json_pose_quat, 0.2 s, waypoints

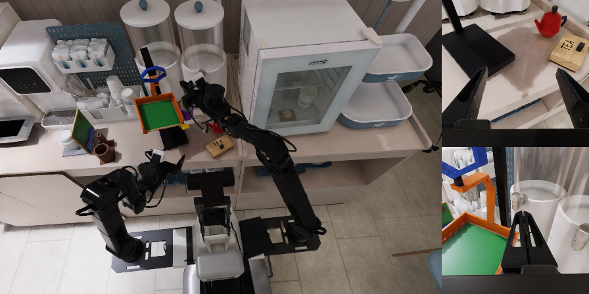R 472 67 321, 79 61 4, 61 -79 0, 3. L 316 140 102, 86 -45 -24, -46 -89 1, 79. Camera -162 -17 917, 51 -4 -86, -10 -100 -2
{"right": {"position": [0.472, 0.067, 0.321], "rotation": [0.231, -0.656, -0.225, -0.682], "gripper": 0.003}, "left": {"position": [0.316, 0.140, 0.102], "rotation": [0.148, 0.765, -0.183, 0.600], "gripper": 0.079}}

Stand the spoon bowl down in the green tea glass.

{"right": {"position": [0.475, 0.066, 0.283], "rotation": [0.232, -0.660, -0.218, -0.680], "gripper": 0.000}, "left": {"rotation": [0.148, 0.765, -0.180, 0.600], "gripper": 0.080}}
